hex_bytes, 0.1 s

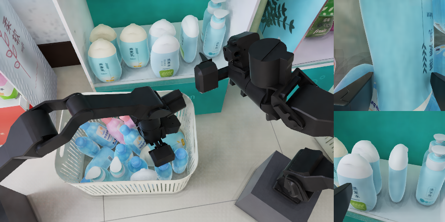R 121 492 410, -37 34 86, 92 0 40, 86. L -37 819 292, 7 98 -17, 42 -19 -89, 48. Camera 887, 0 89 46, 100 0 0

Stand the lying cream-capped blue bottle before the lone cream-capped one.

8008008008008008000047FE7FF7EA81280480A9AB
